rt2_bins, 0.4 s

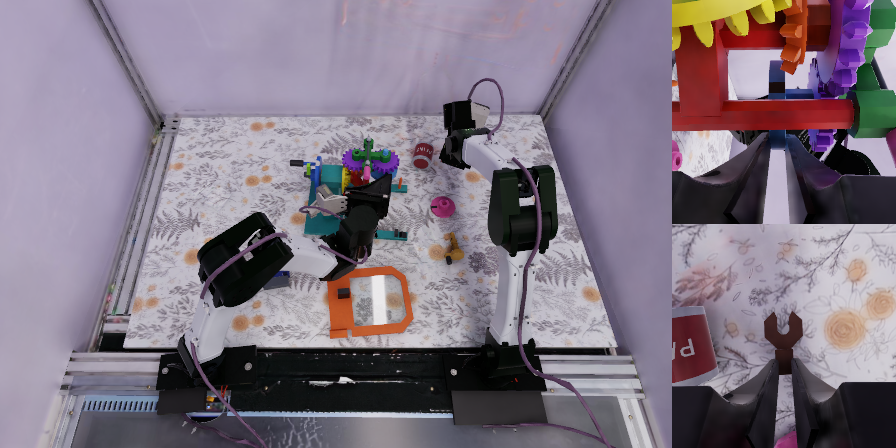R 541 -286 65, 60 -29 -74, -43 -90 1, 12. L 390 -80 180, 99 -15 -3, 3 0 100, 10. Camera -194 15 965, 51 2 -86, 1 -100 -1

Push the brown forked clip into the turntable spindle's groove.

0 124 151 178 131 130 182 255 128 128 128 128 128 128 255
